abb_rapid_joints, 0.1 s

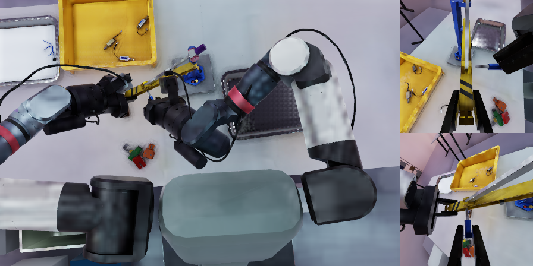R joints -108 -21 97 -122 -18 75 53, 269 167 244, 54 55 -63, 25 -83 -50, 12. L joints -27 103 -42 -117 -32 -25 0, 305 239 216, 25 -66 -71, -93 -36 0, 20. Camera 64 52 1138, 11 -1 -99, -8 -100 0
T_ROB_R: MoveAbsJ [-108.2,-21.1,97.0,-121.8,-18.0,75.3,52.8], vmax, fine, tool0;
T_ROB_R: g_MoveTo 11.6;
T_ROB_L: MoveAbsJ [-26.7,102.6,-42.0,-116.9,-32.5,-25.3,-0.2], vmax, fine, tool0;
T_ROB_L: g_MoveTo 20.0;

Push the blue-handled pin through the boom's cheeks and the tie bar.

T_ROB_R: MoveAbsJ [-108.2,-21.2,96.9,-121.9,-18.0,75.6,52.9], vmax, fine, tool0;
T_ROB_R: g_MoveTo 0.0;
T_ROB_L: g_MoveTo 0.0;
